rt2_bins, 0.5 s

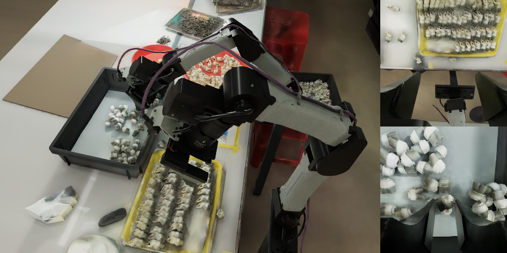R 559 -84 65, 69 -5 -72, -4 -100 3, 29. L 271 295 321, 47 1 -88, 1 -100 -1, 87. Camera 191 660 908, 14 -62 -77, -98 -21 -1

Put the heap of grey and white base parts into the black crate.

0 127 128 127 128 128 127 220 128 128 128 128 128 128 0
